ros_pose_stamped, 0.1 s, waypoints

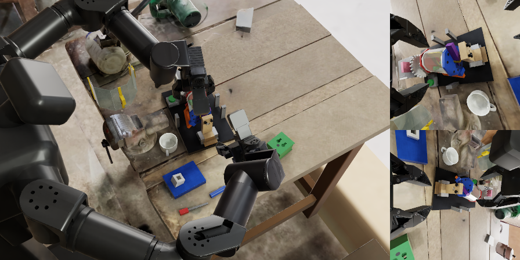R 535 -104 101, 10 68 -73, 100 -7 7, 50. L 523 105 120, 13 29 -95, -94 34 -2, 88. Camera 103 -640 1211, 27 47 -84, 87 -49 0
right_pose: {position: {x: 0.5348, y: -0.1037, z: 0.1006}, orientation: {x: -0.670, y: -0.644, z: -0.291, w: 0.227}}
right_gripper: {position: 0.0500}
left_pose: {position: {x: 0.5234, y: 0.1047, z: 0.1199}, orientation: {x: -0.568, y: 0.806, z: 0.083, w: 0.140}}
left_gripper: {position: 0.0877}

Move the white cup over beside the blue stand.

right_pose: {position: {x: 0.5349, y: -0.1037, z: 0.1006}, orientation: {x: -0.669, y: -0.644, z: -0.293, w: 0.228}}
right_gripper: {position: 0.0506}
left_pose: {position: {x: 0.4866, y: 0.0854, z: 0.1574}, orientation: {x: -0.581, y: 0.810, z: 0.042, w: 0.068}}
left_gripper: {position: 0.0826}
